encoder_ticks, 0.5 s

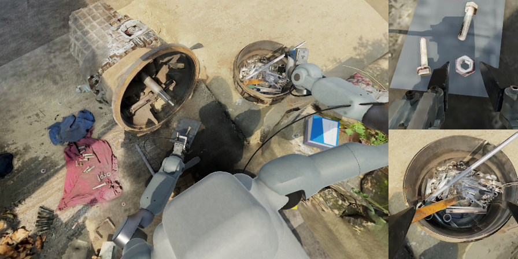R joints -16 -18 -47 106 122 -16 28, 375 -647 405, 48 -33 -81, -56 -83 1, 100. L joints 45 -78 38 -67 -32 26 -11, 400 -124 35, 43 -44 -79, -72 -70 0, 34. Camera 88 10 1462, 23 -15 -96, -54 -84 0
1868,1844,1518,3257,3438,1867,2368,100,2558,1165,2485,1281,1680,2340,1920,34

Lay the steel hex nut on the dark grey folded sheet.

1868,1844,1518,3257,3438,1867,2368,101,2603,1341,2449,1014,1663,2362,1899,59
